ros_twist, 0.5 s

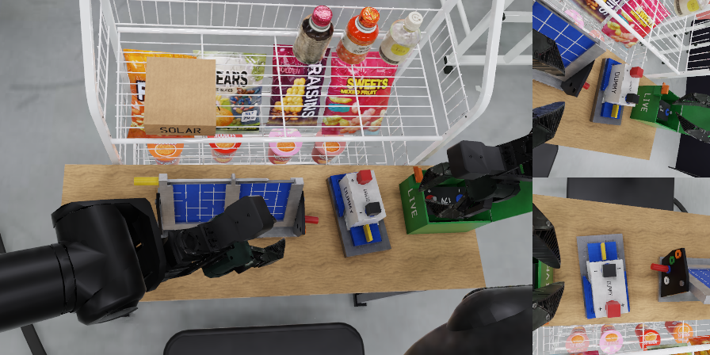R 355 -219 80, -1 31 -95, 100 3 0, 30. L 295 68 78, 27 -70 -67, -93 -36 1, 32. Camera 133 204 854, 31 -15 -94, -5 -99 14

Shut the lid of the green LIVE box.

right_twist: {linear: {x: 0.003, y: -0.198, z: 0.118}, angular: {x: 0.56, y: 0.02, z: 0.00}}
right_gripper: {position: 0.030}
left_twist: {linear: {x: 0.000, y: 0.000, z: 0.000}, angular: {x: 0.00, y: 0.00, z: 0.00}}
left_gripper: {position: 0.032}
